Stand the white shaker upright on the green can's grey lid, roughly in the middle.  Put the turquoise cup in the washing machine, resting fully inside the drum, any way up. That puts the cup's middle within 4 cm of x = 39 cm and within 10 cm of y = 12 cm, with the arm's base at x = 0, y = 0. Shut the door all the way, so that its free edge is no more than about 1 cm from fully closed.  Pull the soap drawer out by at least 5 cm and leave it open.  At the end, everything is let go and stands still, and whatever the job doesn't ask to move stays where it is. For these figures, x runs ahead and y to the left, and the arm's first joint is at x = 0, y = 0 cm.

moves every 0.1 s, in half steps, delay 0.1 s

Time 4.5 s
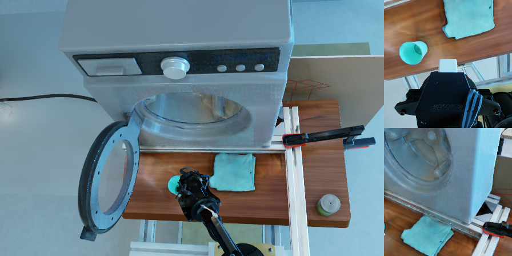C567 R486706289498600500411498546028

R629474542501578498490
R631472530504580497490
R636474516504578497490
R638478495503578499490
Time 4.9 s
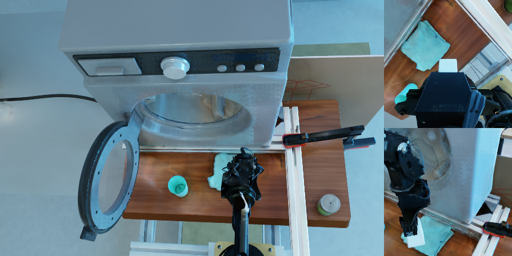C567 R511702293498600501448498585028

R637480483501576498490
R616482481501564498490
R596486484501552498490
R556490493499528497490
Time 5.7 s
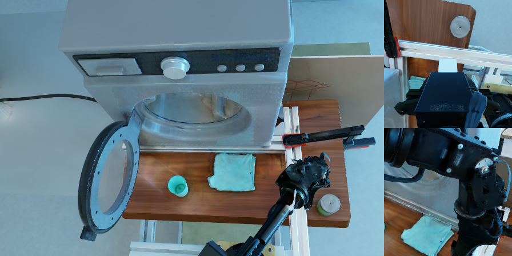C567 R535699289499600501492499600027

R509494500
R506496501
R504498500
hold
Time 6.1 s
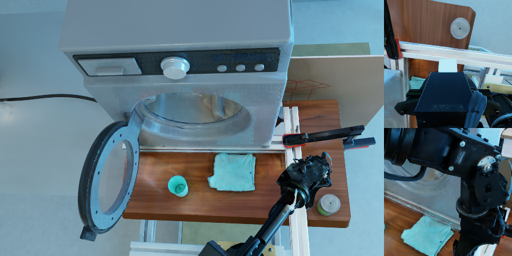C567 R536698289499600502493498600027

hold
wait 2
R530502491500512500490
R558504483500526500490
R579510478500536500490
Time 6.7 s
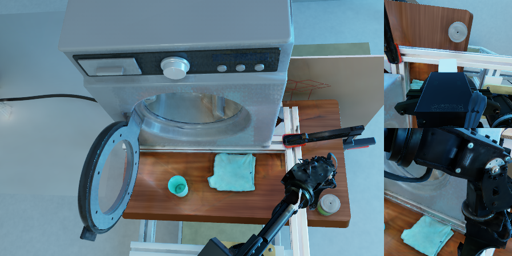C567 R540698288499600501500499600027

R586514477501538498490
R561532482501526498490
R531548492501512498490
R510546498
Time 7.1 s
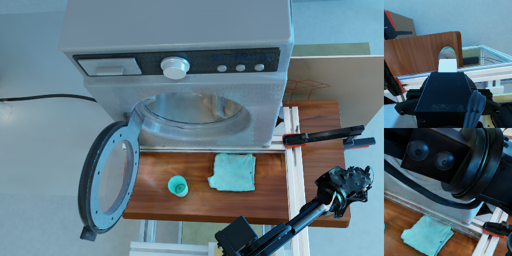C567 R554703284501600502520498598027

R499540497
R495526497
R495512497
R496504498
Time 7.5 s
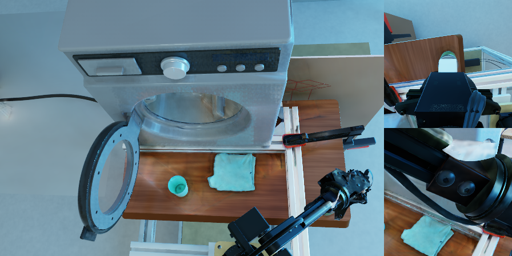C567 R555708284500600501521499598027

R498504499
R498504499500502500516
R496504500499502502516
R497502501502500501511
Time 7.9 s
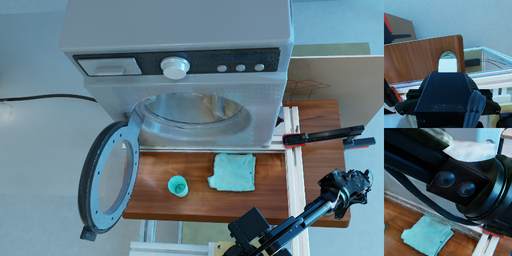C567 R555708284500600501521499598041

hold
hold
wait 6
R500468500
R500438500
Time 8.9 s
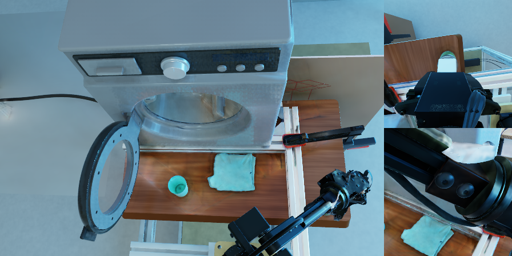C567 R554708283499600500522500598042

R473430509501476498500
R449430521503450495500
R411462528502424496500
R387490536502406496500
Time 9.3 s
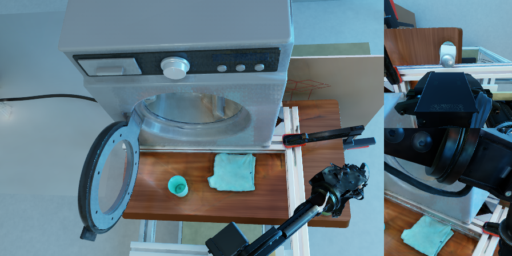C567 R545696286500600502494498600042

R377506533498402499500
R378506536500402500500
R377506533500402500500
R377508529501404498500
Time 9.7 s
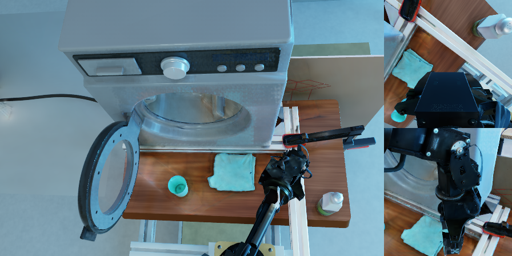C567 R521698293499600499431500573042

R375510523501408498500
R375514514501410498500
R374516504500412500495
R375518494500414500495
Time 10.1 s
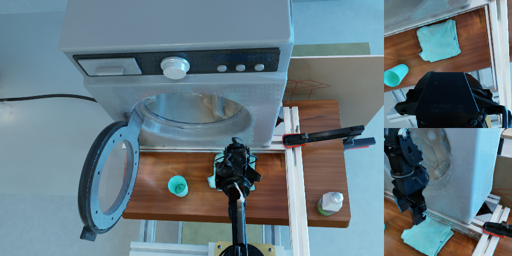C567 R496700298500600500402500519040

R374524491500416500493
R373522493500418500495
R378526496498422499494
R381528499500426500500
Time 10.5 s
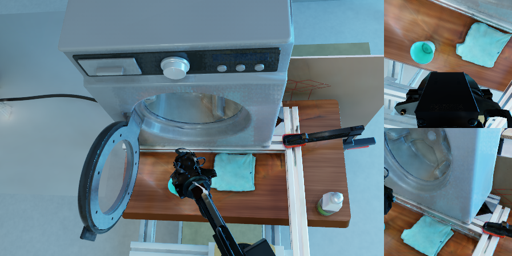C567 R475706297501600499405500469033

R417542500502450501500
R449554498502472501500
R479532498500488500500
R489508494498494499500
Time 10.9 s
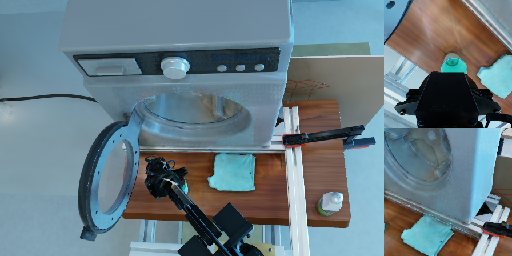C567 R461715298501600499419501442030

R491498500
R491498500
R494496499
R494496499
R493496501
R496498500
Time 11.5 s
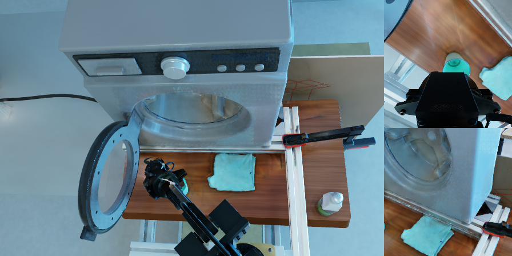C567 R461715297501600499419500441030

hold
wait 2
R499520502
R499542502
R501544498
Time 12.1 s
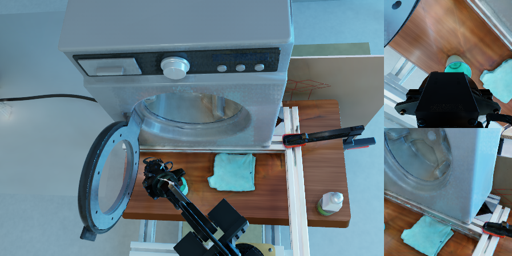C567 R459717298500600501420500441030

R505536496
R506520492
R506510492
R505506496
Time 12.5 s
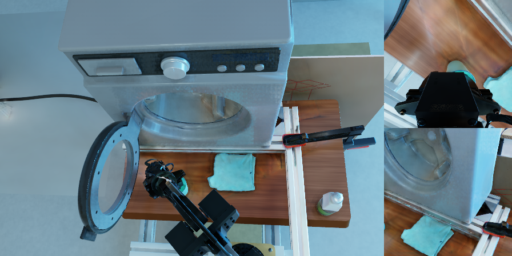C567 R459722299499600501420500440030

R505506494
R505506494498500499470
R505504496498500499470
R503502499500500500485
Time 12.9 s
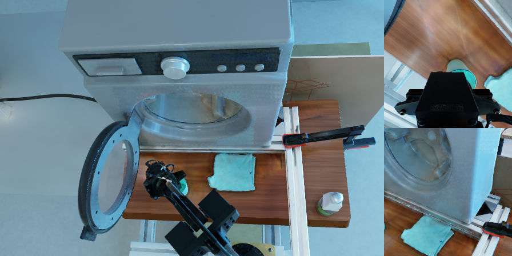C567 R459722298500600500420500440007

R502502501500500500495
R501502498500500500495
R500502500500500500495
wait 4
R506468497502504501495
R510438494503506504495
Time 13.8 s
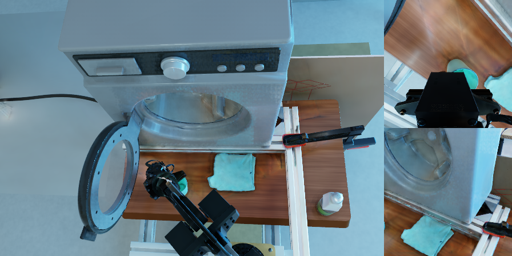C567 R459722298500600500420500440007

R509424514518534523495
R505422534532562539495
R513438545534572547495
R515450553535574550495
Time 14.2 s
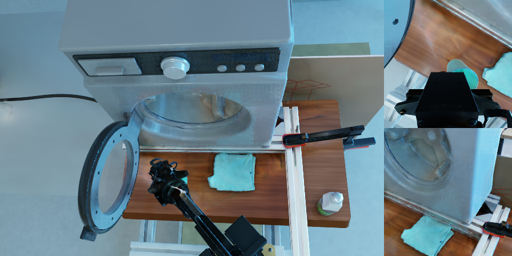C567 R460708302480596520406487468007

R522456552532576551495
R526454554531574552495
R528454555530572556495
R530456556529570558495
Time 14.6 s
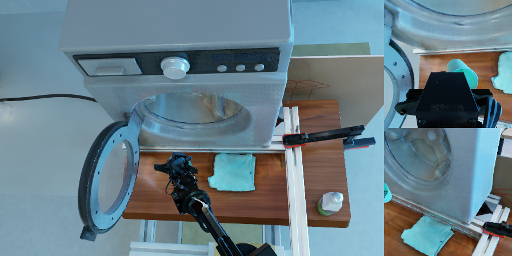C567 R464700312466576555413452512007

R534458556528568559495
R538460558526568559495
R539470559525568560495
R543478561525568560495
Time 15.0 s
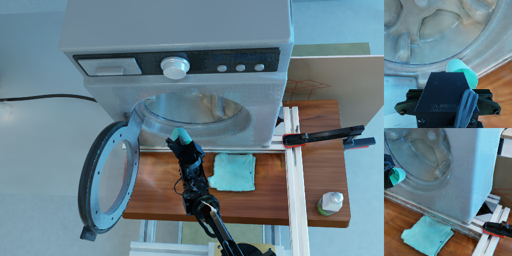C567 R469692323471549582450419531007

R544502563525564551495
R545516569529564544495
R531530566522542527495
R514530564519522512495
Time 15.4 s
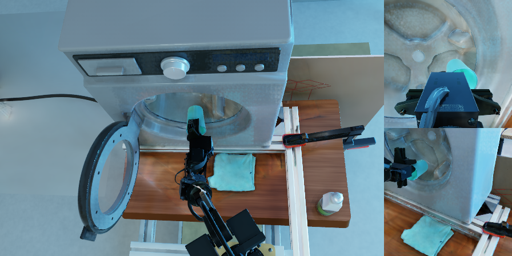C567 R478695337501525597498403525007

R508520554511512506495
R506512546505504503495
R503502529
R504498513
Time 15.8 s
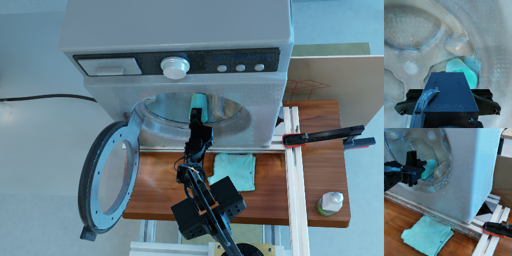C567 R479698344506519598500402519007

R503498508
R503498508
R503498506501502503521
R503498506501502503521
R502496505499500502514
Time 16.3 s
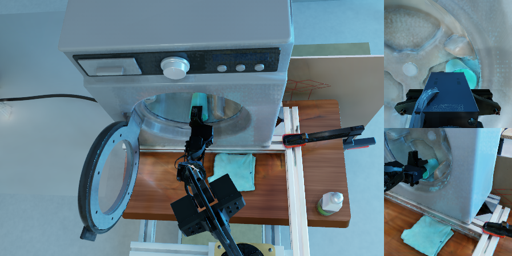C567 R480699345507519598500402519025

R498494504
R499494502
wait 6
R495498488
R487494477
R485486451
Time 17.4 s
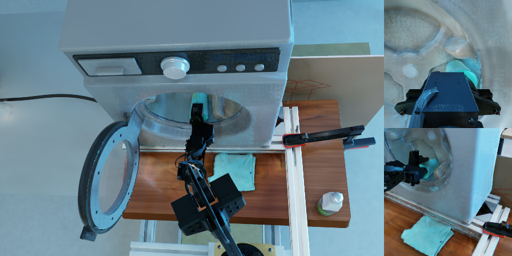C567 R480698345508518598503402518026

R488482428
R467468429490476493500
R450452440481456488500
R449440451481448481500
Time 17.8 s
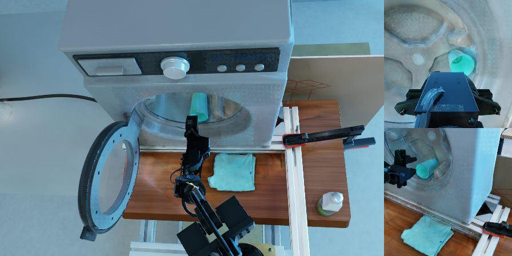C567 R475693334499524597499403524026

R454438458484442474500
R462440456491442466500
R469436455496444460500
R472430454501440455500
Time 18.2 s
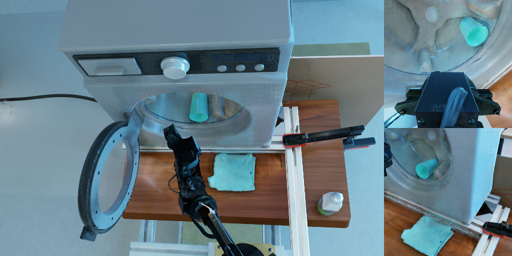C567 R464682322463545581459414529026

R473430452504440448500
R469426455506438445495
R461422457507432443495
R444416460511426445492
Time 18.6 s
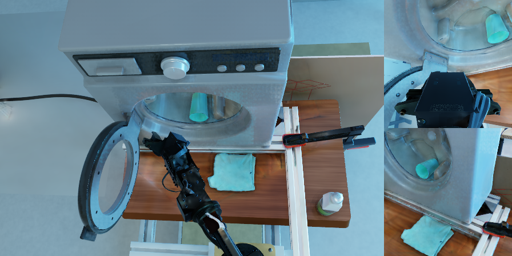C567 R460670314453561564423436505023

R428412460512422447494
R427416458512420447491
R432424453512418446494
R432428453513418448494
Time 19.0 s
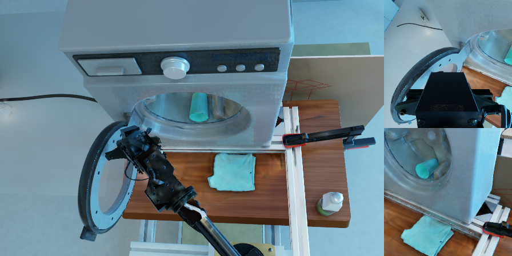C567 R447649304454580539418478447011

R430432452513418453500
R404468477509430464500
R379498503508444475500
R400546511496462469500
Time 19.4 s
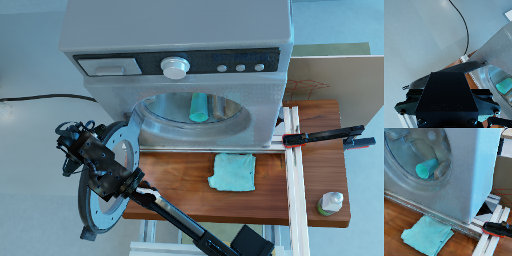C567 R433639300460588526447501415005

R428576508484474462500
R469578500479488462500
R494574495478496464500
R500540491488498480500
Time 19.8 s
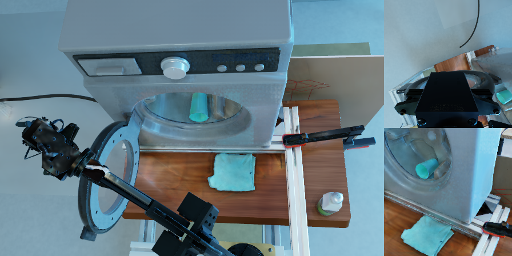C567 R422654302485598509460502408005

R496514495497498494500
R496502495
R497500494
R494504495
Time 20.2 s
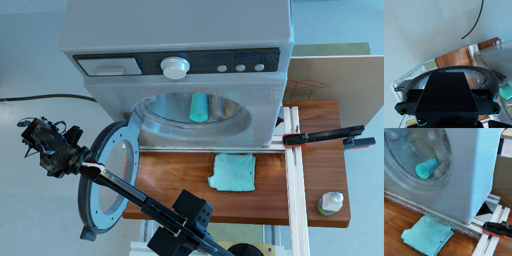C567 R422655302487599507460501408005

R494504495
R497502496
R497504496
hold
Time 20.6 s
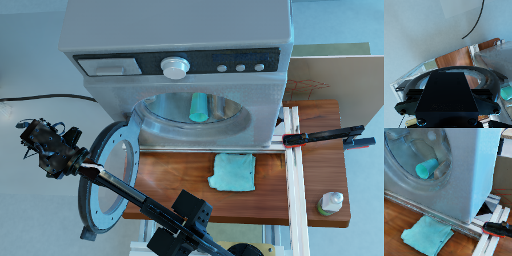C567 R422656301487599507461501408005

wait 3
R530500491502490501500
R558500479506480501500
R584496474510472503500
R598490476512464506500
R603492488519466507500
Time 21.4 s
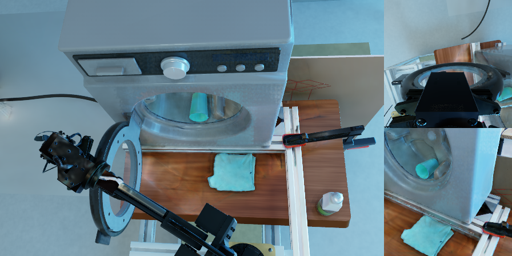C567 R434657295486599510485507401005

R605494502522470509500
R603496515525476508500
R602498526528484508500
R596498541531488505500
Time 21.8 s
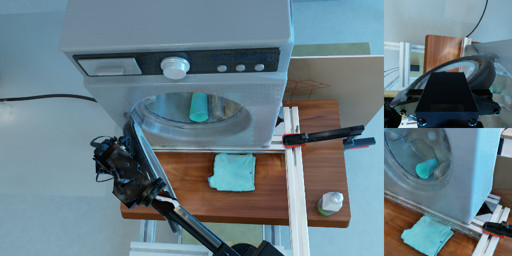C567 R454656298478595524507526404005

R593498551533492501500
R582500563538494497500
R574498570541496494500
R562500568536494492500
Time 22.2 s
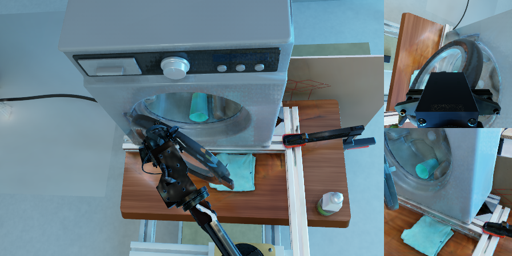C567 R469655310477585546518551416005

R550498564531494492500
R531500548524496492500
R523502534517498493500
R515506528512496495500
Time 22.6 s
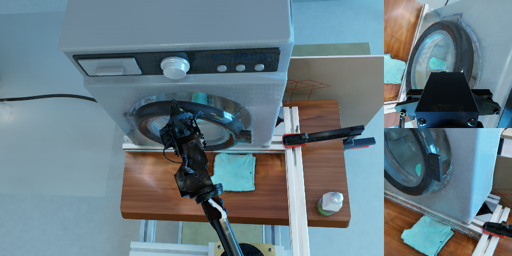C567 R475653319478577560525564428005

R515504528512498495500
R512504515505500498500
R509504509
R509504509
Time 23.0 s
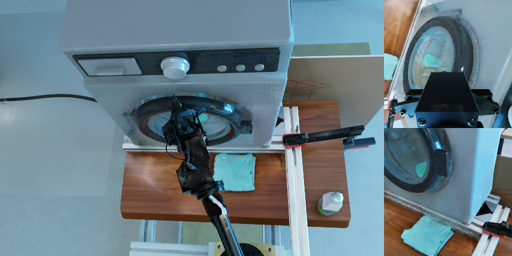C567 R476653321478574563531567432004

R509502509
R509504509
R511504510
R511504510
R509502509
R502494483503506499500
R498488456503508499500
R492484460508514493506
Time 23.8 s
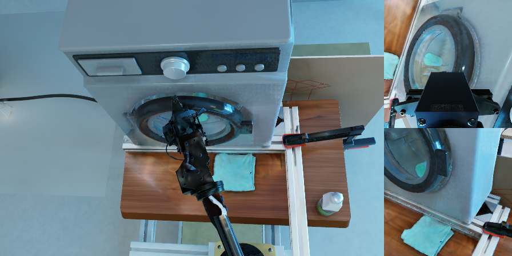C567 R477653320482574565528567431004

R485478472514520489506
R478480495522522491511
R474474511533522492508
R459464515539516498511
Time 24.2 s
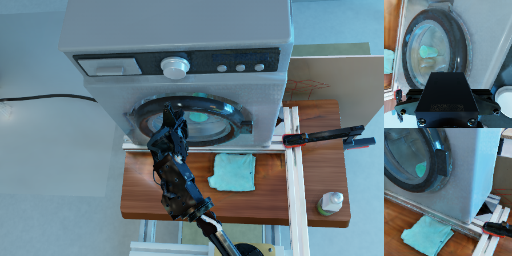C567 R475648318498564577521575438015

R446456513545510505508
R431448507550504512511
R420438502553496519507
R417438504551494520509
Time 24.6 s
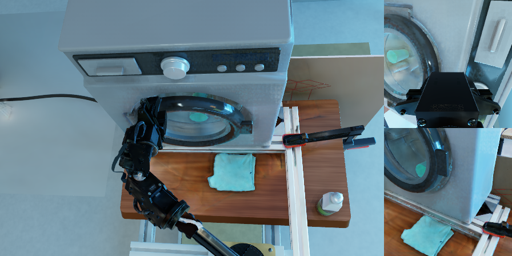C567 R463635320503528596510595471030

R419444512546498519506
R439462536534508513500
R461482554521516507500
R486494553510514503500
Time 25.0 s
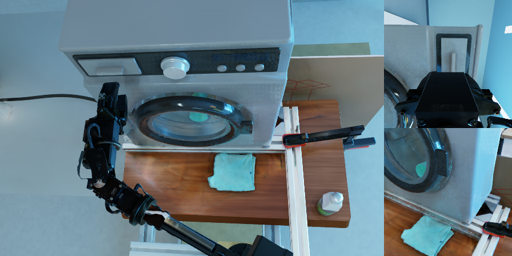C567 R448626325503502600500600498035

R504500545503508499500
R511496526
R508496511
R503498504501500503465
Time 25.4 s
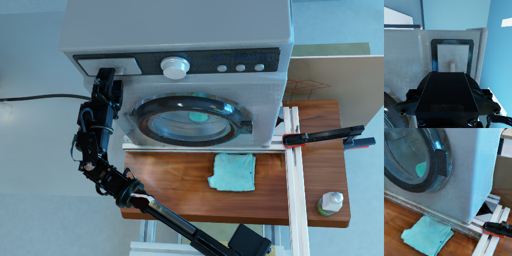C567 R449626331508501600500600499035

R504498505501500503465
R504498505500502500480
R503504504497502501495
R503504504499500502495
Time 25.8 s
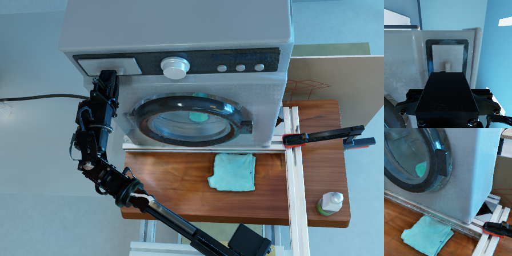C567 R449625331508499600499600502007

R503504504500500500495
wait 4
R499502479
R498500456
R495502441
R496502435
R495502436
R494504438
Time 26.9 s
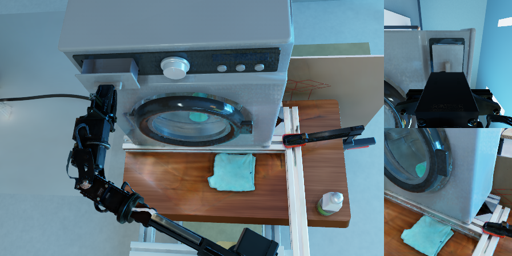C567 R448625321508498600499600502007

R496502460
R497504480
R501504489
R498504490
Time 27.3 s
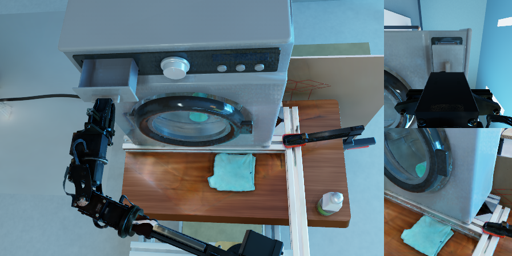C567 R448625317508499600499600502007

R498504490
R498504490
R499502493
R500502496
hold
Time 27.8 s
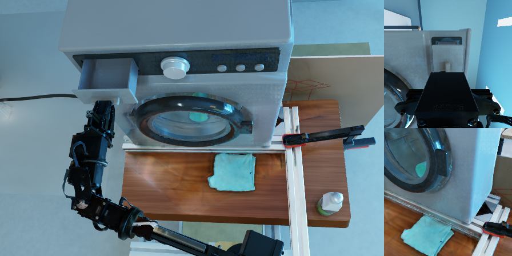C567 R448624316508499600499600502007

hold
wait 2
R500500500498500499528
R500500500498500499528
R500498500500500500520
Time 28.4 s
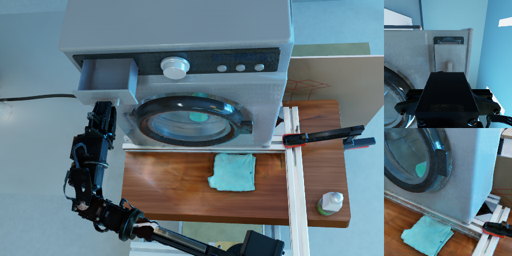C567 R448626316508500600500600500031

R500492500
R500494500
R500494500
R498496499
R499496475
R501498451
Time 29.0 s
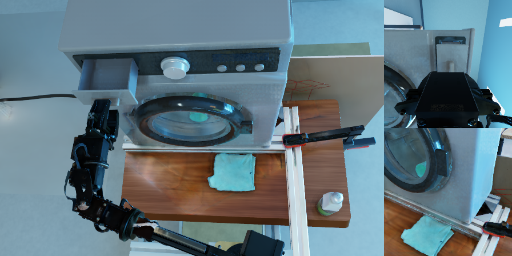C567 R448626314510500600500600500034

R497498440
R501500442
R500500466
R498500490
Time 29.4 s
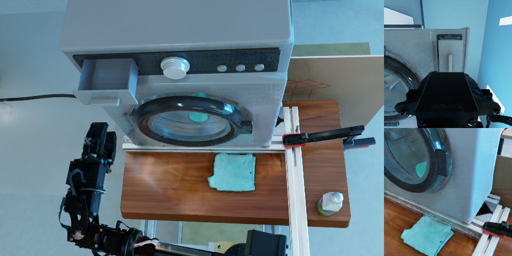C567 R447626304508500600499600500034

hold
hold
hold
hold
